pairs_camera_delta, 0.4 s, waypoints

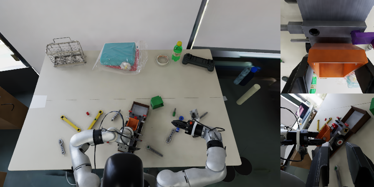R 168 141 876, -88 -24 42, 44 -8 89, 23. L -51 194 938, 13 3 99, -96 -26 14, 52. Camera 995, 1 -48 -88

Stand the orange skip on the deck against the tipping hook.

R: position x=+0 y=+0 z=+0 rotation rx=-0.1 ry=+0.0 rz=+0.0 grip=-1 | L: position x=+3 y=-7 z=-3 rotation rx=+1.1 ry=+0.2 rz=+0.0 grip=-41
